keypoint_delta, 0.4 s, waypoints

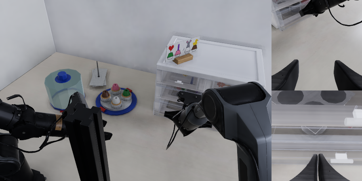R 198 616 608, 26 65 71, 94 0 -35, 0. L -91 506 452, 80 50 34, 39 0 -92, 45. Camera 657, 0 62 78, 100 0 0

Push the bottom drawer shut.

R500499501503498500503498500 L500500500502500496498500504
